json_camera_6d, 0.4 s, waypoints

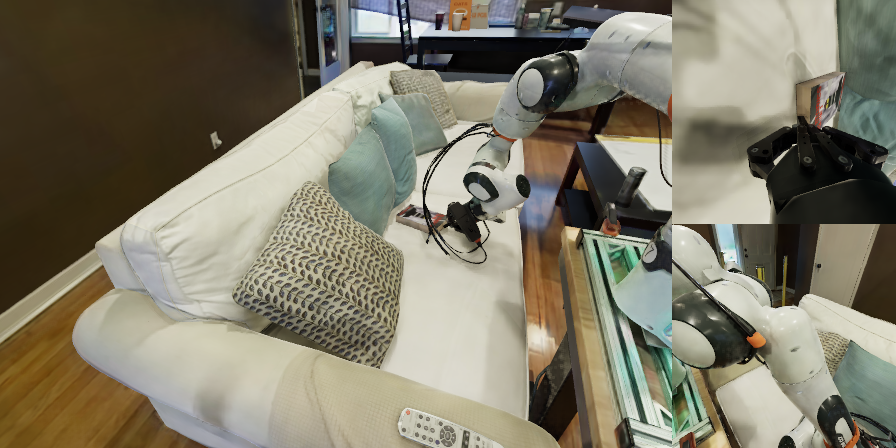R 407 4 1306, -36 32 88, -51 -85 10, 0. Camera 961, -4 -81 -58
{"arm": {"position": [0.407, 0.004, 1.306], "rotation": [-0.779, 0.412, -0.473, -0.514, -0.851, 0.105], "gripper": 0.000}}

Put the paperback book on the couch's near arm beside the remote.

{"arm": {"position": [0.381, -0.008, 1.335], "rotation": [-0.784, 0.395, -0.478, -0.505, -0.854, 0.123], "gripper": 0.000}}
